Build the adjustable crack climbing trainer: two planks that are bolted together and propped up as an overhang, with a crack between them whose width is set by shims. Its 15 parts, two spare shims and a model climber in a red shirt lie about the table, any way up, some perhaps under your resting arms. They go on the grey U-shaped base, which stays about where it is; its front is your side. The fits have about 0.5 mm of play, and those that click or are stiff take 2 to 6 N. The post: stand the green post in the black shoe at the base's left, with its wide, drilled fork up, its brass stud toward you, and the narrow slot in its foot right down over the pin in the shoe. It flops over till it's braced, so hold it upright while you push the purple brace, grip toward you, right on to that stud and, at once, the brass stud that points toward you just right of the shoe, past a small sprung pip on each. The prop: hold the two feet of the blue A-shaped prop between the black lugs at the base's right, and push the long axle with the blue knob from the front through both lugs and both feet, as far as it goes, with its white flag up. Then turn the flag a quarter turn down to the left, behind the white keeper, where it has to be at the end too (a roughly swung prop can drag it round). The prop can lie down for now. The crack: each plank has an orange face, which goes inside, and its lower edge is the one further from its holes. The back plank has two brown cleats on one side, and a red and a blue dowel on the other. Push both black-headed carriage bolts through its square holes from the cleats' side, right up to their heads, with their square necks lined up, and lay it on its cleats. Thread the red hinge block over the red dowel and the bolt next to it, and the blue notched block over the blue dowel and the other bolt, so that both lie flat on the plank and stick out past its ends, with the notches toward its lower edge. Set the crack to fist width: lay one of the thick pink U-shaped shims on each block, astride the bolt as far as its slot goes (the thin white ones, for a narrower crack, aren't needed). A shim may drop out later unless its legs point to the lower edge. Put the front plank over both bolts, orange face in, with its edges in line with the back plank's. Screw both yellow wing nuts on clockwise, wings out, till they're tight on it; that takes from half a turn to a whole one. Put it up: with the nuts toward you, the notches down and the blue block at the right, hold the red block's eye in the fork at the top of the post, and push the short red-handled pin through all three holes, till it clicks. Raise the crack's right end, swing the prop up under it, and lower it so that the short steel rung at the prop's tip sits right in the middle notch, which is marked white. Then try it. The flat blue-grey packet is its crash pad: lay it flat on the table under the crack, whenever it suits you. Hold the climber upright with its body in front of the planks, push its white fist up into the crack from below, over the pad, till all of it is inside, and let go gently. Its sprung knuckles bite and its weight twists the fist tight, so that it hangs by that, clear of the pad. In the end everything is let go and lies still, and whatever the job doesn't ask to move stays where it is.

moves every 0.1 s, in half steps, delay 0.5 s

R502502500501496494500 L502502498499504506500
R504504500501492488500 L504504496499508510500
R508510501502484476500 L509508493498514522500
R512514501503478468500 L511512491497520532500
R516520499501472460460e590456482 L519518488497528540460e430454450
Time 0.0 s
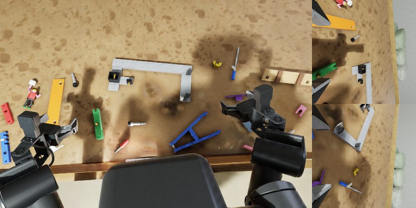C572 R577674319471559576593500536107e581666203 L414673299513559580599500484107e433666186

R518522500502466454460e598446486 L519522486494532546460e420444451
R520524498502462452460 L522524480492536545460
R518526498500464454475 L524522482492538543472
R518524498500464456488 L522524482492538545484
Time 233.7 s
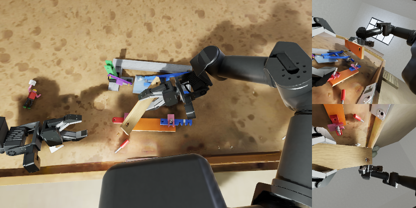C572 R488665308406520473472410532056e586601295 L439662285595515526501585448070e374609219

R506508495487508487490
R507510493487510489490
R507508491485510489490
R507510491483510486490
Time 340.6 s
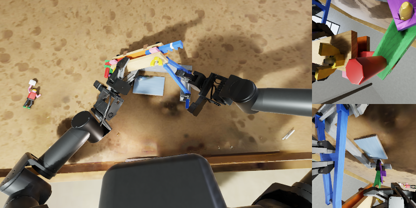C572 R528682347431543559450413505016e617600275 L479662350552474581446416507056e406654236

R508498499501500508500
hold
hold
hold
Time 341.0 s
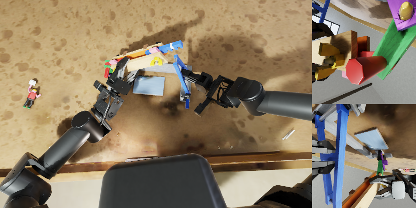C572 R531680346425531559465407504016e619602272 L479662350552474581446416507056e406654236

hold
R500500500500500500490 L502504500499500506490
L506510501501500510490
L506514499501500512490
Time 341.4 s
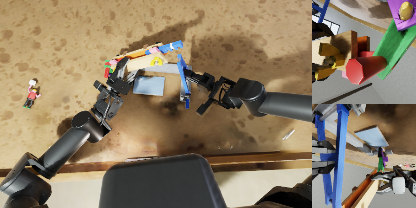C572 R532679346424527559469405503016e619603272 L479662350552474581446416507056e406654236

L506516499501500514490
L506516499501500514490
L506516499501500514490
L504514498501500514490
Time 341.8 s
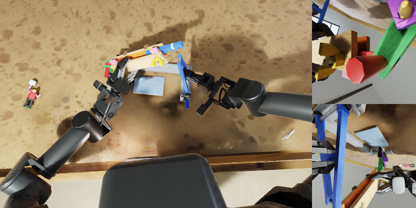C572 R532679346424527559469405503016e619603272 L480663350553475581449414507056e405654236

L504512498501500512490
L502508500501500506490
hold
hold
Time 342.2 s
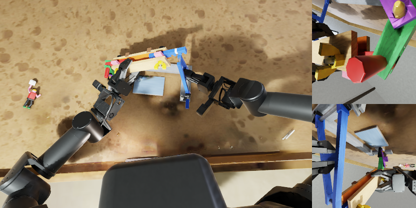C572 R533679346424527559469405503016e619603272 L481666350555480581458409506056e405653236

hold
hold
hold
hold
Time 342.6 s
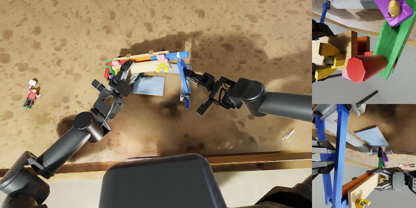C572 R533679346424527559469405503016e619603272 L481668350556482581463407505056e405653236

R502500500 L500500498500502500490
R504500500500500504490
hold
hold
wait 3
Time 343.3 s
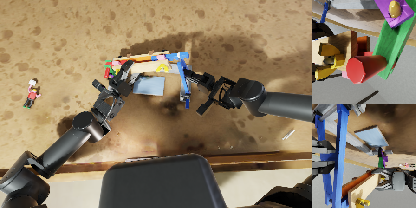C572 R533679346424526559470405503016e619603272 L482667349557482581463407505056e405653236

L500504498502502504490
L500506498501502506490
L500506500501500506490
L502508500501500508490
L502508500499500508490
L502506502499500506490
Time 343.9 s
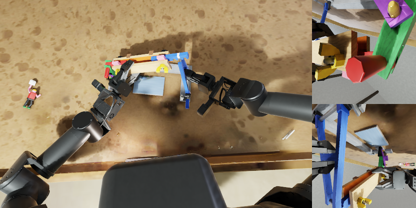C572 R533679346423525559471404503016e619604272 L482668349557482580463407505056e404653236

L502506500501500506490
L502508500501500508490
L500506500501500506490
L500506500
